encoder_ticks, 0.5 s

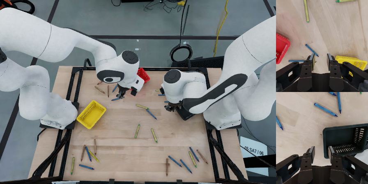R joints 3 -16 -12 -170 -1 139 14, 15 -212 127, -7 -25 -97, 46 -87 19, 31. L joints 15 -9 0 -151 0 131 -8, 78 100 181, -4 18 -98, -91 41 11, 28. Camera -312 4 1016, 44 1 -90, 1 -100 -1
2078,1860,1916,110,2032,3633,2203,31,2218,1950,2043,334,2049,3539,1952,28

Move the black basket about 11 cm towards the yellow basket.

2111,2049,1902,102,2106,3791,2096,31,2271,1998,2049,224,2048,3765,1718,28
